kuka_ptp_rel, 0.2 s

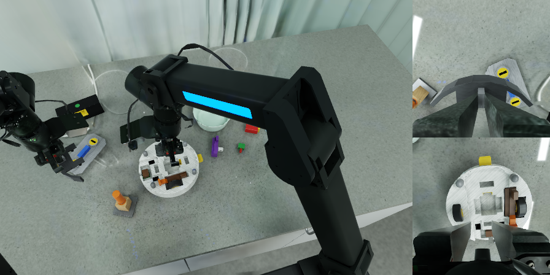R joints 35 127 105 -62 -5 -52, 358 19 139, 0 13 -99, -100 4 0, 30. L joints 3 119 92 -60 1 71, 399 280 135, 0 0 -100, 93 38 0, 8. Camera 28 15 713, 50 -15 -85, -26 -96 1

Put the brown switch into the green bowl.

R: PTP_REL {A1 4.39, A2 4.13, A3 5.33, A4 -0.16, A5 -0.10, A6 0.99}
L: PTP_REL {A1 -0.06, A2 1.28, A3 -2.39, A4 3.11, A5 -0.09, A6 -0.29}
L: GRIP(0.0)
